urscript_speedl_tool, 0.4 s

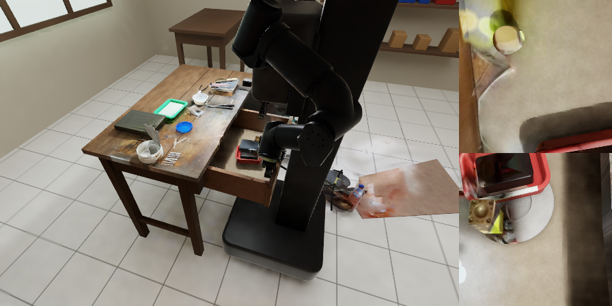R 164 677 1017, -12 98 -17, 34 20 92, 50. L 169 760 706, 7 97 23, 34 -24 91, 51. Camera 687, -1 68 74, 100 1 0

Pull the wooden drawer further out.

speedl(in_tool([-0.019, -0.028, 0.092, -0.21, -0.05, 0.00]), a=5) # right
rq_move(118) # right
speedl(in_tool([0.027, 0.038, 0.015, 0.00, 0.02, -0.04]), a=5) # left
rq_move(137) # left
